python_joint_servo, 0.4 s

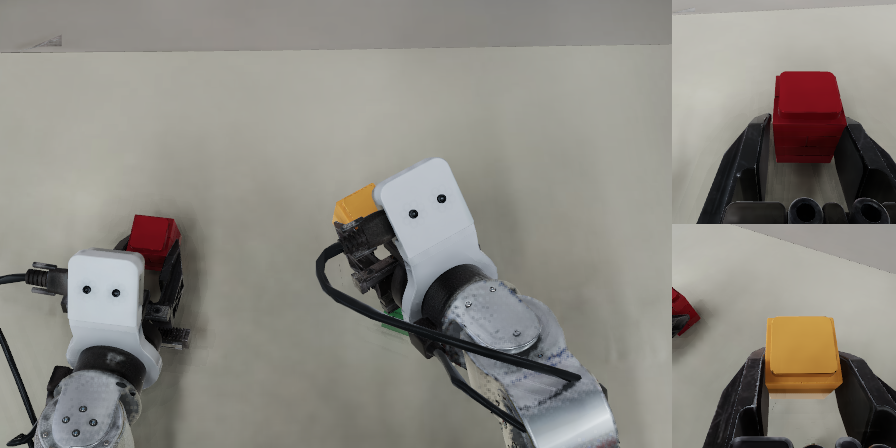R joints -31 -9 10 -28 15 74 11, 335 -16 84, 67 51 -53, 57 -82 -6, 32. L joints -1 9 -2 -20 -8 31 2, 330 151 21, 94 -6 -34, -6 -100 1, 32. Camera 84 -8 685, 38 2 -92, 6 -100 0
right.servo_j([-0.538, -0.154, 0.177, -0.489, 0.254, 1.287, 0.198])
right.gripper.move(0.032)
left.servo_j([-0.009, 0.164, -0.028, -0.342, -0.132, 0.540, 0.030])
left.gripper.move(0.032)

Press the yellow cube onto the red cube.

right.servo_j([-0.532, -0.171, 0.186, -0.491, 0.263, 1.270, 0.232])
right.gripper.move(0.015)
left.servo_j([0.091, 0.283, -0.072, -0.578, -0.181, 0.633, -0.125])
left.gripper.move(0.015)
